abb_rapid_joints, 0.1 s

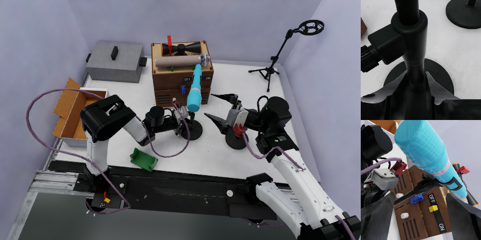R joints 19 43 36 8 -56 -47, 214 -101 315, 27 96 1, 64 -19 74, 65. L joints -42 111 34 68 24 5, 289 -47 69, 39 -91 -16, -92 -39 -2, 17. Camera -188 -13 849, 53 2 -85, 7 -100 2
T_ROB_R: MoveAbsJ [18.5,42.9,35.5,8.3,-55.6,-47.2], vmax, fine, tool0;
T_ROB_R: g_MoveTo 65.0;
T_ROB_L: MoveAbsJ [-42.2,111.4,34.4,67.9,23.8,4.9], vmax, fine, tool0;
T_ROB_L: g_MoveTo 16.9;

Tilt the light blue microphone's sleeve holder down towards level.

T_ROB_R: MoveAbsJ [18.5,43.2,44.9,-1.9,-54.4,-36.9], vmax, fine, tool0;
T_ROB_R: g_MoveTo 64.7;
T_ROB_L: MoveAbsJ [-42.0,111.7,34.4,69.4,23.8,3.4], vmax, fine, tool0;
T_ROB_L: g_MoveTo 0.0;
